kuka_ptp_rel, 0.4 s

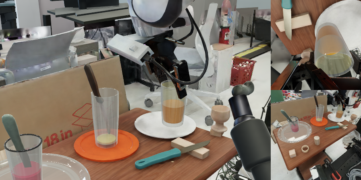R joints -12 24 1 -112 -29 131 114, 585 -182 123, -9 -33 -94, 97 -26 0, 65. Camera 72 489 434, 65 -68 -35, -72 -69 0

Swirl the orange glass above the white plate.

PTP_REL {A1 -1.36, A2 -0.30, A3 -0.28, A4 -0.59, A5 -0.23, A6 0.77, A7 -1.24}
GRIP(50.6)
